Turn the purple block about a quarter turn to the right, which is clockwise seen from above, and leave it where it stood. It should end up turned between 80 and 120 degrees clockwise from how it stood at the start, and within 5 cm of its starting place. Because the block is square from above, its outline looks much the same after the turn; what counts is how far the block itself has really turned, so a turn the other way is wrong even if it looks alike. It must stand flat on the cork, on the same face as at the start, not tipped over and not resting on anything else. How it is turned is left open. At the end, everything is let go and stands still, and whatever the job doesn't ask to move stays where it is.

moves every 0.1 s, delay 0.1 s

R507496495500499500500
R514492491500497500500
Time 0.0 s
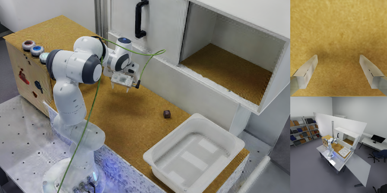C540 R477790605494600505597507476080e440678501

R531487478499494499500
R546481467499491498500
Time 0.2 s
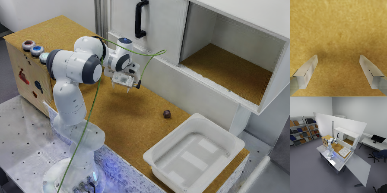C540 R479790604494600505597507477080e440678501

R558478459499490497500
R563476455499489497500
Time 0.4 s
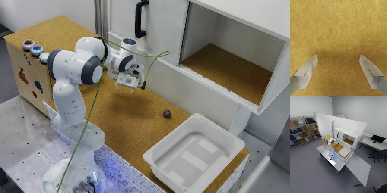C540 R486789600494600505598507481080e441678500

R563479453498488497500
R561483454498488497500
